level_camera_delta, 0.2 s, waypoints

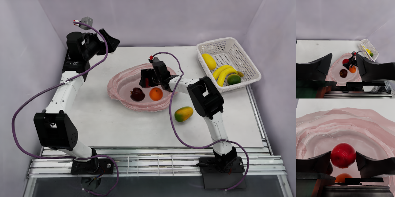R -38 922 659, -55 57 61, 84 35 42, 84. L -195 612 663, 42 15 90, 84 -43 -32, 84. Camera 958, -3 86 51, 100 3 0

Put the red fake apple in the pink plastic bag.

R541428477489509499501 L500500500500500500500
